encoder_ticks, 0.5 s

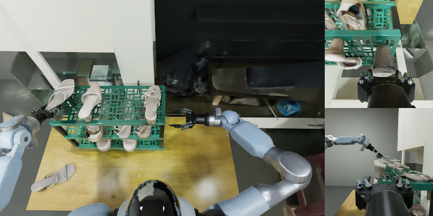R joints -131 -30 82 93 99 24 -60, 460 -58 484, 0 100 0, 100 0 1, 69. L joints 19 26 1 -107 65 -40 4, 499 513 537, 81 2 -59, -2 100 1, 57. Camera 22 -17 1361, 49 0 -87, 1 -100 1
559,1704,2981,3108,3169,2316,1363,69,2268,2344,2060,835,2789,1596,2095,57

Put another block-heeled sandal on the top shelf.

559,1704,2981,3108,3169,2316,1363,70,2324,2369,2104,821,2801,1694,2057,17
